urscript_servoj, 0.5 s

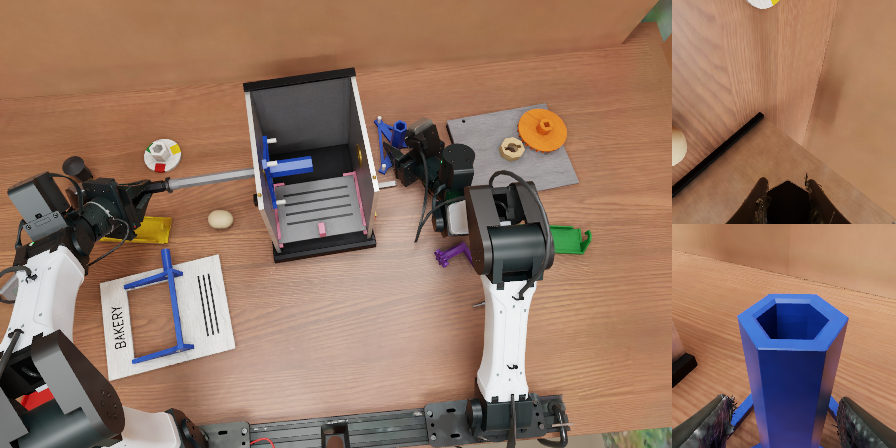R joints -1 140 65 57 -29 -8, 555 -176 29, 84 48 -26, 49 -87 -1, 46. L joints 22 98 62 -13 42 -76, 432 300 158, 69 -44 -57, 65 6 75, 18. Camera 54 -9 947, 34 -2 -94, -9 -100 -1
servoj([-0.0216, 2.4452, 1.1350, 0.9961, -0.5090, -0.1320]) # right
rq_move(129) # right
servoj([0.3803, 1.7052, 1.0856, -0.2350, 0.7283, -1.3196]) # left
rq_move(205) # left

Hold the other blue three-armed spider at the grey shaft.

servoj([-0.0174, 2.4444, 1.1334, 1.0067, -0.5019, -0.1314]) # right
rq_move(255) # right
rq_move(224) # left
